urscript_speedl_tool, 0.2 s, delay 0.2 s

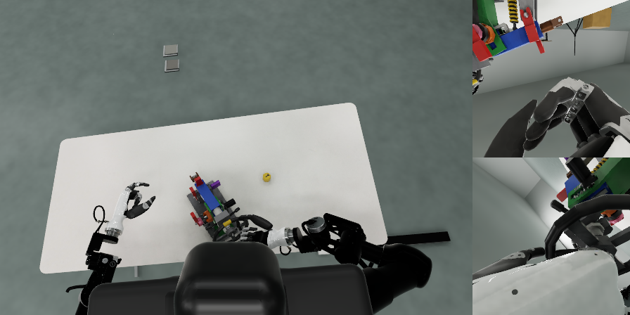R -9 1011 246, -70 8 71, -48 68 -56, 12, tips -36 129 218, -31 158 204, -40 120 159, -60 125 150, -80 130 142. L -299 1015 340, 85 1 53, -53 -4 85, 41, tips 36 116 225, 30 173 207, 41 123 159, 61 128 151, 82 135 145. Camera 1224, -1 91 41, 100 2 0

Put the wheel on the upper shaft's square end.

speedl(in_tool([0.005, -0.003, 0.008, 0.00, 0.00, 0.00]), a=5) # right
rq_move(255) # right
set_thumb([0.000, 0.000, 0.000]) # right
set_index([0.000, 0.000, 0.000]) # right
set_middle([0.000, 0.000, 0.000]) # right
set_ring([0.000, 0.000, 0.000]) # right
set_little([0.000, 0.000, 0.000]) # right
speedl(in_tool([0.000, 0.000, 0.000, 0.00, 0.00, 0.00]), a=5) # left
rq_move(134) # left
set_thumb([0.000, 0.000, 0.000]) # left
set_index([0.000, 0.000, 0.000]) # left
set_middle([0.000, 0.000, 0.000]) # left
set_ring([0.000, 0.000, 0.000]) # left
set_little([0.000, 0.000, 0.000]) # left
